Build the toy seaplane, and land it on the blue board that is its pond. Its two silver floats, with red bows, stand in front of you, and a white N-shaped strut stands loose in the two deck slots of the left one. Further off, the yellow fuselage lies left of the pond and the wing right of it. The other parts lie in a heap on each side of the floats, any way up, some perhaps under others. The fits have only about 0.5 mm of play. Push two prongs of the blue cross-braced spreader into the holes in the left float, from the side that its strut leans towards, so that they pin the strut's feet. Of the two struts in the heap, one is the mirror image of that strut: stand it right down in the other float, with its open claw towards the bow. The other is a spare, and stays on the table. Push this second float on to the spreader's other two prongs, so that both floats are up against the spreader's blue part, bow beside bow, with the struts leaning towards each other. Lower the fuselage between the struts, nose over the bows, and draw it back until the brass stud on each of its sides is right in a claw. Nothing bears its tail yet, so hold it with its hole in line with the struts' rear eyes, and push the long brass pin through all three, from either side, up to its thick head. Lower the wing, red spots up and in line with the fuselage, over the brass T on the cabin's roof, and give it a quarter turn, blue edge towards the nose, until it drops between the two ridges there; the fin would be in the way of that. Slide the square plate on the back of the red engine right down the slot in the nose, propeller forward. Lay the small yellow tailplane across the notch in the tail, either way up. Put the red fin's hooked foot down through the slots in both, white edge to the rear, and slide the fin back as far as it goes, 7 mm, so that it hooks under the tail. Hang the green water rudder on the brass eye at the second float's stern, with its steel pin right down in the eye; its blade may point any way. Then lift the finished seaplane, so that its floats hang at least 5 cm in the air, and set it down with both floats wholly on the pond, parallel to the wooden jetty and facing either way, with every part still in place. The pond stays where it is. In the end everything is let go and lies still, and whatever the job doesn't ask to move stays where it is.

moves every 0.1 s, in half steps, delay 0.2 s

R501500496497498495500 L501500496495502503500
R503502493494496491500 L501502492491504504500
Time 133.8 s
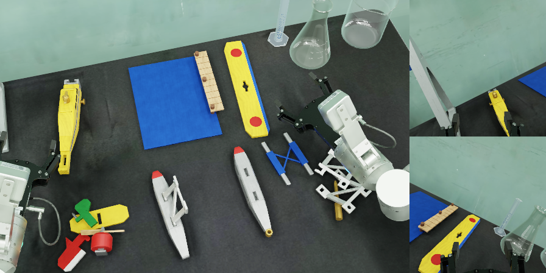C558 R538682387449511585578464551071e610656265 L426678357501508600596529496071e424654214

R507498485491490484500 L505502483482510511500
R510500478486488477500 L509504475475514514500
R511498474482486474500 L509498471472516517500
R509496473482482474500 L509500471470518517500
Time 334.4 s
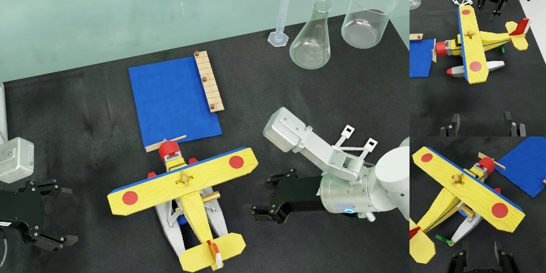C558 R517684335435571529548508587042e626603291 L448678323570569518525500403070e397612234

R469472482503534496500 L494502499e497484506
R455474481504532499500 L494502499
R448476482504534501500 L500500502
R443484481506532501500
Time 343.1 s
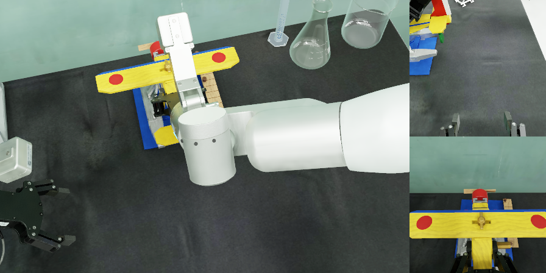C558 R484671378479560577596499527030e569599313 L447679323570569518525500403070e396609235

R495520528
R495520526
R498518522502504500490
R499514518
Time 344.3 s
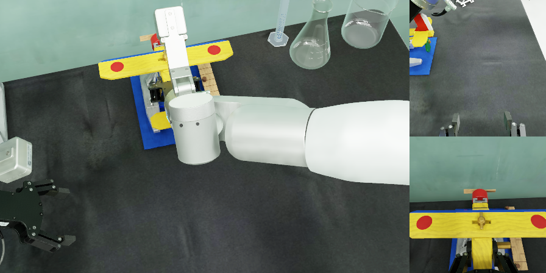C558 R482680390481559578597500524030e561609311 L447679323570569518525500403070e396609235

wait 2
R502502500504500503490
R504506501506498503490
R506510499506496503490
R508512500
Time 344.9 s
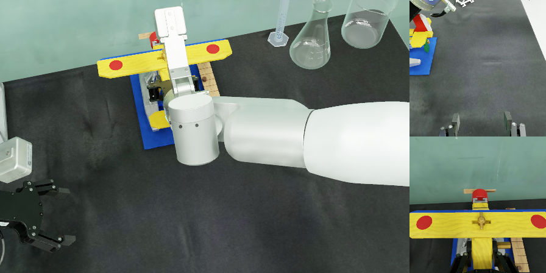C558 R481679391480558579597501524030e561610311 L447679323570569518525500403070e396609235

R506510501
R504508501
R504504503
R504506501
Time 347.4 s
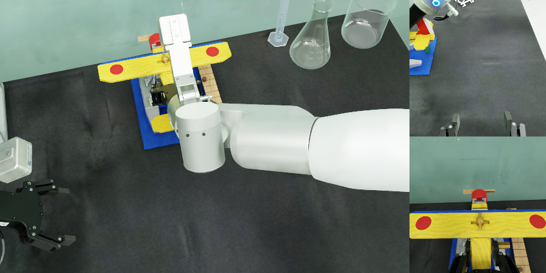C558 R482681391478556580597501526037e563612311 L447679323570569518525500403070e396609235

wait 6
R500490498
R500480498
R501460494
R504444491
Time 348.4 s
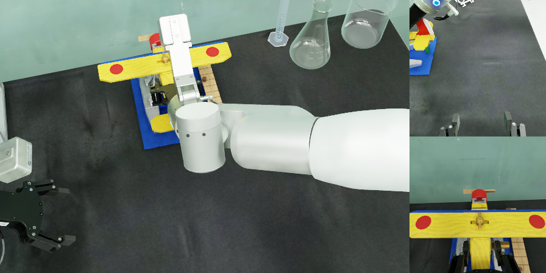C558 R482681391478556580597501526040e564611311 L447679323570569518525500403070e396609235

R507430473
R512426456
R508440457e538476505
R506454469e528486501
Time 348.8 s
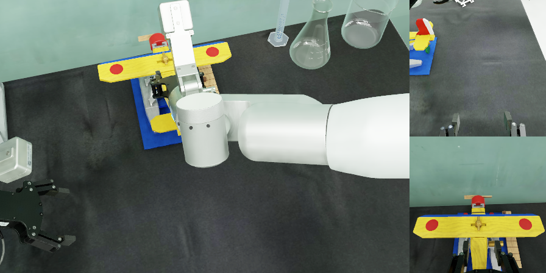C558 R483672388479556580597501525040e567606312 L447679323570569518525500403070e396609235

R503478484
R501490496
hold
hold
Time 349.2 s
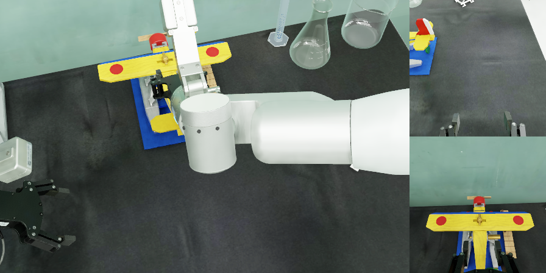C558 R485663381478556580597501526040e573603313 L447679323570569518525500403070e396609235

hold
hold
hold
hold
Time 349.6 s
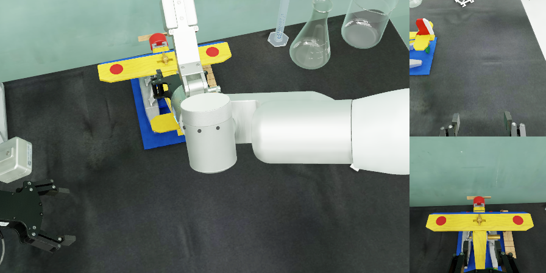C558 R485663381478556580597501526040e573603313 L447679323570569518525500403070e396609235

hold
hold
hold
hold
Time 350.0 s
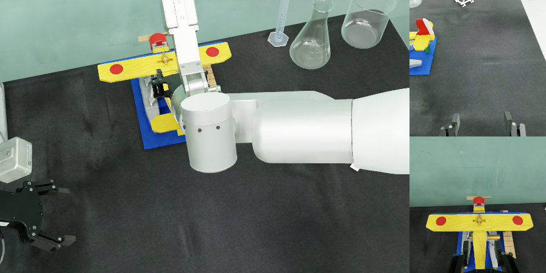C558 R485663381478556580597501526040e573603313 L447679323570569518525500403070e396609235

hold
hold
hold
hold
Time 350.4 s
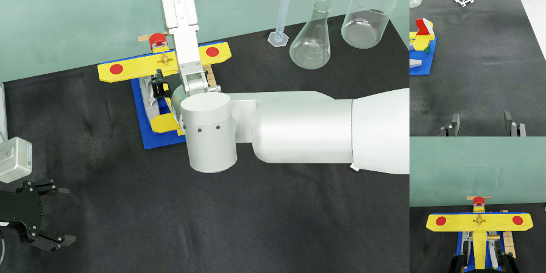C558 R485663381478556580597501526040e573603313 L447679323570569518525500403070e396609235

done
